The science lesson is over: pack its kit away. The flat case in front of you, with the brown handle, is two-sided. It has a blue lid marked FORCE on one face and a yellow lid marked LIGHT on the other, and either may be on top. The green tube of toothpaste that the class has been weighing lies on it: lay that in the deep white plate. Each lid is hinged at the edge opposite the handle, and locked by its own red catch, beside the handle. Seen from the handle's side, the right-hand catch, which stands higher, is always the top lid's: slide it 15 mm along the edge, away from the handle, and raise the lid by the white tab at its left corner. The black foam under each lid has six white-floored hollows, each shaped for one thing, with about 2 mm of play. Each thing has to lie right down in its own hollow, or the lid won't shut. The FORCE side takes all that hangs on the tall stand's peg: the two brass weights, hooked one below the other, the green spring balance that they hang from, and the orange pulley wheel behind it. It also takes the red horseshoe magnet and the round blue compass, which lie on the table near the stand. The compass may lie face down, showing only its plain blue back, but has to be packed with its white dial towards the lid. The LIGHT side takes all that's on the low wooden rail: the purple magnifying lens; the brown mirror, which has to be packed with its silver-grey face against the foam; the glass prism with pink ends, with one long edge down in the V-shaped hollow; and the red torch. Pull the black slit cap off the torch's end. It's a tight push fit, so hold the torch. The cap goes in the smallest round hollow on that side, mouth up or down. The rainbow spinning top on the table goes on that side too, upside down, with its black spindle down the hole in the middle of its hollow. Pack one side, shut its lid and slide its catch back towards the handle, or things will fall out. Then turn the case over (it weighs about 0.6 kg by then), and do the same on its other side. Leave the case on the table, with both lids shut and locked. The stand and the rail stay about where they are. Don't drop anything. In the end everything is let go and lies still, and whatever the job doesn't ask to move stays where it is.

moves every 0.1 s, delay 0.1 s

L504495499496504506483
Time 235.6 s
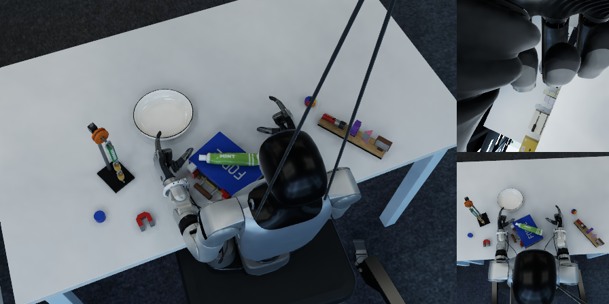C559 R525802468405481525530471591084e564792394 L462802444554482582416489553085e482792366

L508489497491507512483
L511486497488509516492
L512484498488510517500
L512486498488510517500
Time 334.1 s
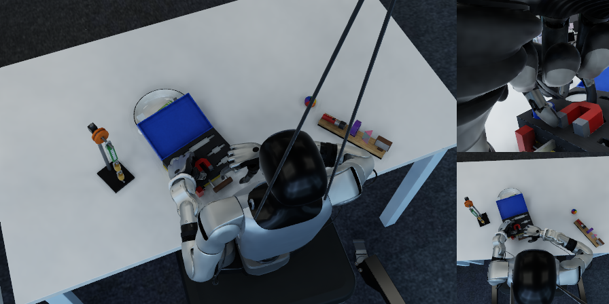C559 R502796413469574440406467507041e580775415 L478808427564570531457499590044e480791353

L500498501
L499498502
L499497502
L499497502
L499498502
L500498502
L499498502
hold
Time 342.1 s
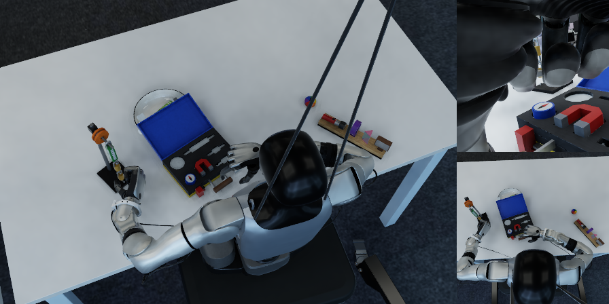C559 R502796413469574440406467507041e580775415 L425804420433549556564499577036e452765351

L496508502
L495508501
L498505501
L500504500
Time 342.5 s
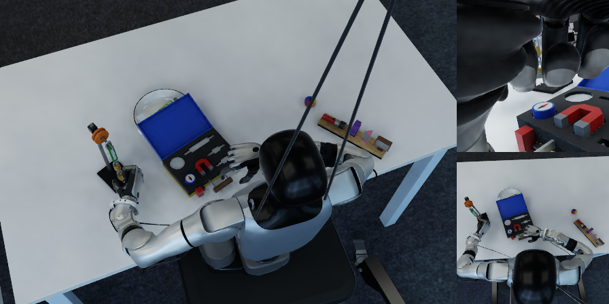C559 R502796413469574440406467507041e580775415 L424805421433549556564500577036e452766354

L501503500499501500465
L501502500499501500465
L501502500500501500488
L501502500500501499488
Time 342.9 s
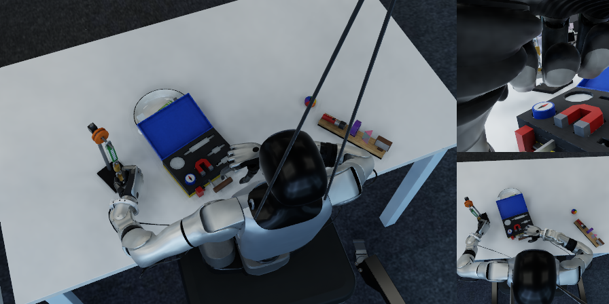C559 R502796413469574440406467507041e580775415 L424806421433549556564500577015e452766355

L501502500500501499488
L501502500
L501502500
hold
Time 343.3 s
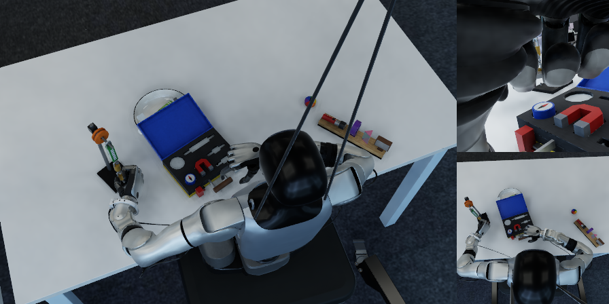C559 R502796413469574440406467507041e580775415 L424806421434549557565499576015e452766355

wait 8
L500500499
L500499499
hold
hold
hold
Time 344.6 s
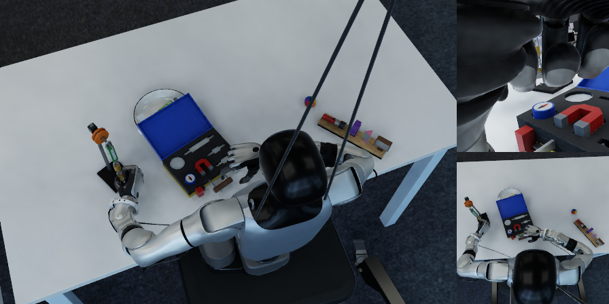C559 R502796413469574440406467507041e580775415 L424806421434550557565499576015e452766355

hold
L499497500
L499495500
L500494500
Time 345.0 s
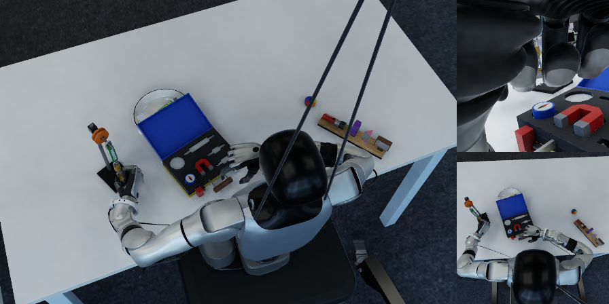C559 R502796413469574440406467507041e580775415 L424806421434550556565500576015e452766354

L500493500
L501493500
L501493500
L504492498
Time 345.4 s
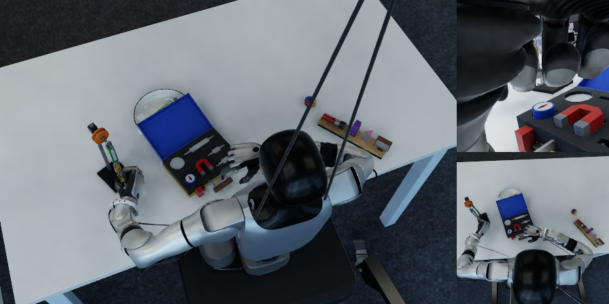C559 R502796413469574440406467507041e580775415 L425806420435552555565500576015e451764353

L505491496
L504491498
L504491500503500502490
L503490499503500502490e497491500
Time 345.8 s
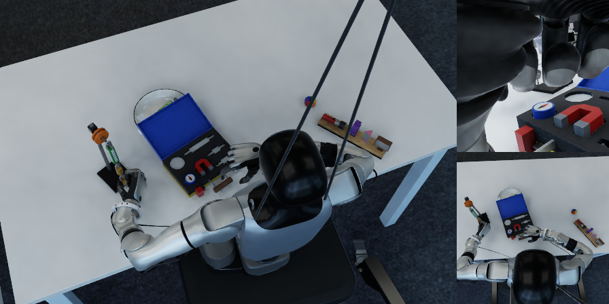C559 R502796413469574440406467507041e580775415 L426805418435552555565501576015e451762351

L504490498503500502490e497489499
L505490498503500501490
L506491498503500501490
L503490500503500502490
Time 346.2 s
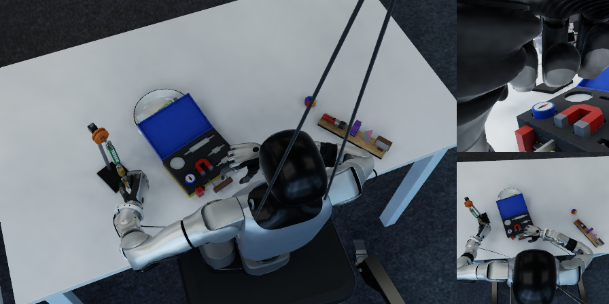C559 R502796413469574440406467507041e580775415 L428805416434552554564501577015e450760351

L501491502503500502490
L500492503503501502490
L499493503503501502490
L499493503503501502490
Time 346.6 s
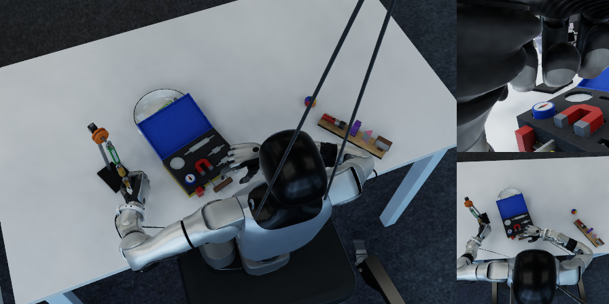C559 R502796413469574440406467507041e580775415 L429804415434552554564501577015e450759350

L498493503503501502490
L499494503
L499495502
L499496502
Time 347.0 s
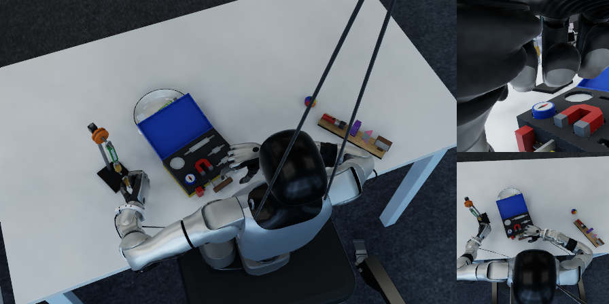C559 R502796413469574440406467507041e580775415 L429803415434551556565500576015e450759350

L499498501
L499498501
hold
hold
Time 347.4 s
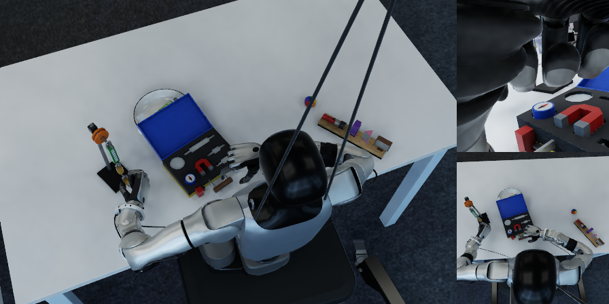C559 R502796413469574440406467507041e580775415 L429802416434550556565500576015e450759350

hold
hold
hold
hold
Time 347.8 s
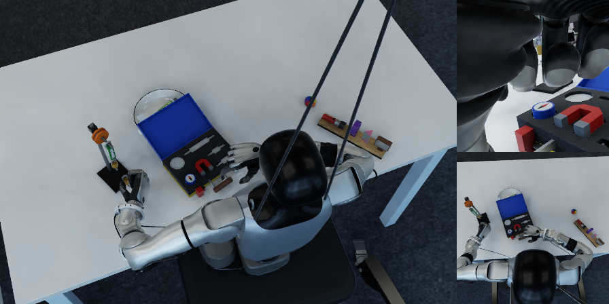C559 R502796413469574440406467507041e580775415 L429802416434550556565500576015e450759350

hold
hold
hold
hold
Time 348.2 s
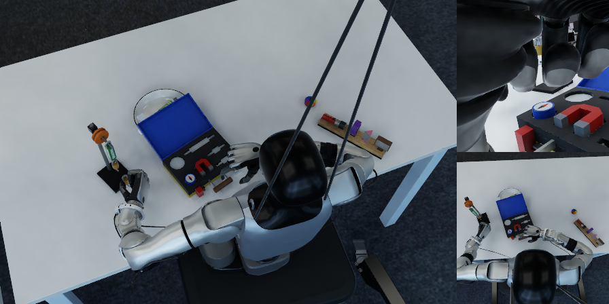C559 R502796413469574440406467507041e580775415 L429802416434550556565500576015e450759350

hold
hold
hold
hold
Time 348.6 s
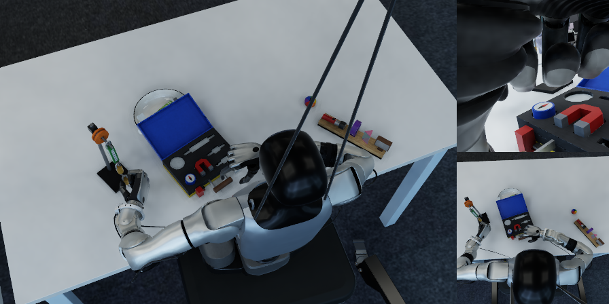C559 R502796413469574440406467507041e580775415 L429802416434550556565500576015e450759350

hold
hold
hold
hold
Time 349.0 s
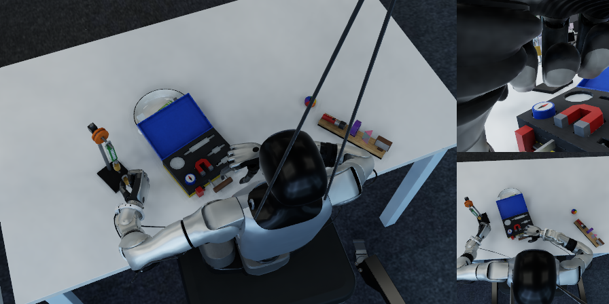C559 R502796413469574440406467507041e580775415 L429802416434550556565500576015e450759350

hold
hold
hold
hold
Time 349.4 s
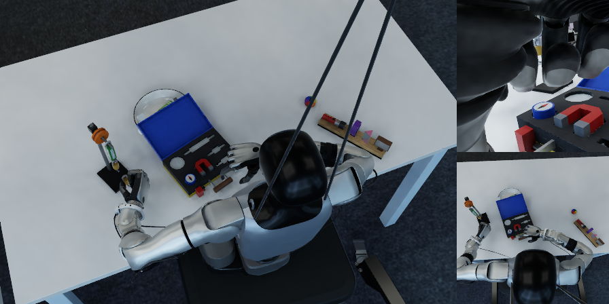C559 R502796413469574440406467507041e580775415 L429802416434550556565500576015e450759350

hold
hold
hold
hold
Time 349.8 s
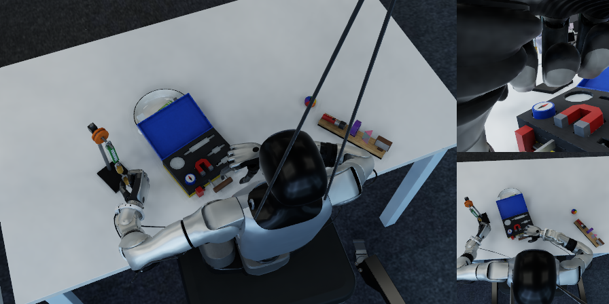C559 R502796413469574440406467507041e580775415 L429802416434550556565500576015e450759350

hold
hold
R507498503494503502500 L513496504497494496490
R513496506488507505500 L525491507493488492490
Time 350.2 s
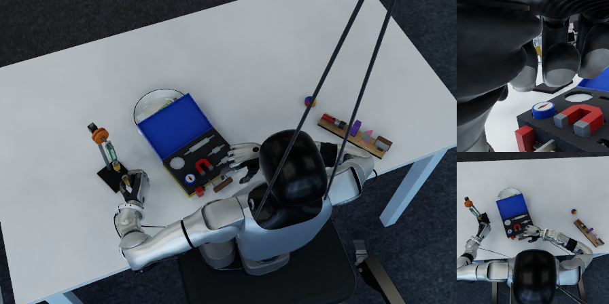C559 R502796413469574440406467508041e580775414 L428802416433550555564500577015e450758350

R517493508483509507500 L538491510491485487490
R517490509482509508500 L542495509491484485490
R517490509481509508500 L541496509492483485490
R517490509481509508500 L539496508493483485490
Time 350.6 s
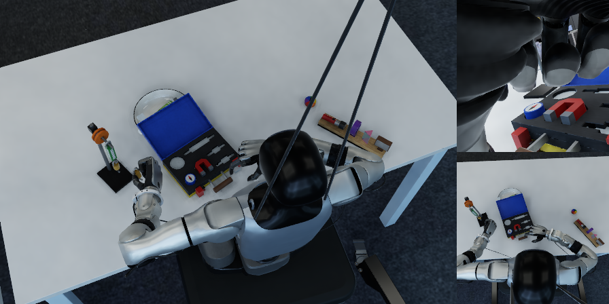C559 R508795416458560432410464524041e586774411 L438798419431562537548501588015e449753351

R517490510481509508500 L538497508494483484490
R518490510482509508500 L536497507496484484490
R518490510482510508500 L534497507496484484490
R518490510482510508500 L532496506497485484490
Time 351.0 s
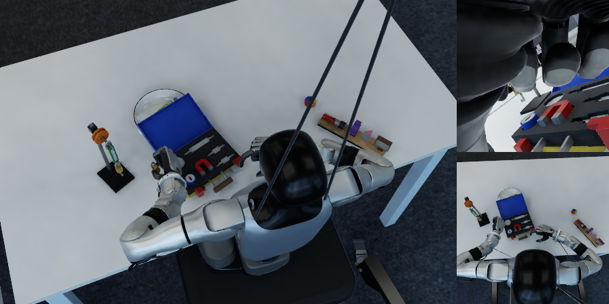C559 R514792419446541426416464541041e591772407 L451797422438576518528500596015e449757355

R511492508488506506500 L531497507498486482490
R505495505494503504500 L530497506499486482490
R501497502 L528497506500486481490
L527497506501486481490
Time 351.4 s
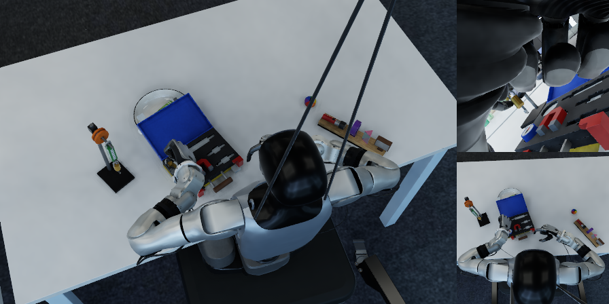C559 R518790421439528426421465551041e594771405 L461796425453588506510499599015e451766362

L525498506501487481490
L524497506501487481490
L523497507502488481490
L522497507502488481490
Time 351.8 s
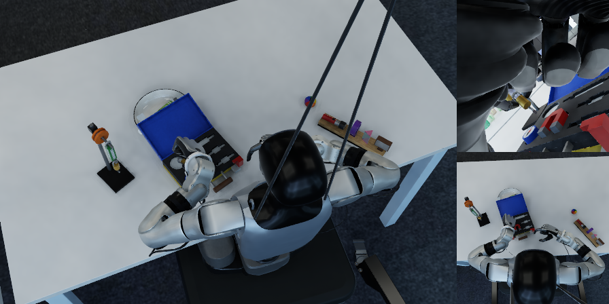C559 R518790421439527426422464551042e594771405 L470796427474597499493499600015e456774369

L521498507502488481490
L521498507503488481490
L521498506503489480490
L521498507503490480490
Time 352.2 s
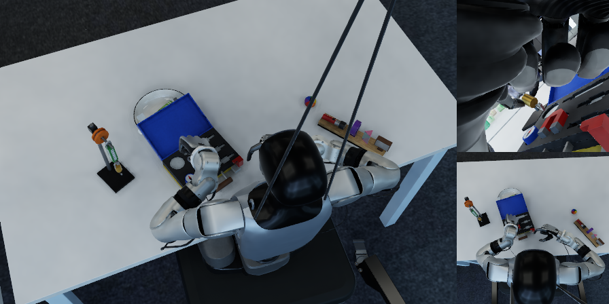C559 R518790421439527426422465552042e594771405 L477796429497600497479502598015e461779374

L521498507503490479490
L521498507502490479490
L520498507502490479490
L520499507502491479490
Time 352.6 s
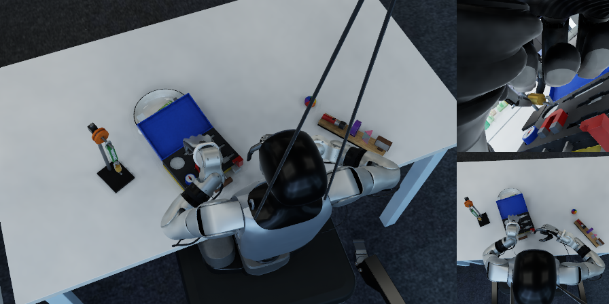C559 R518790421439527426422465552042e594771405 L484797430522598499467508594015e467783378

L521500507502491479490
L522501506502492478490
L521502505501492478490
L521502505501492478490
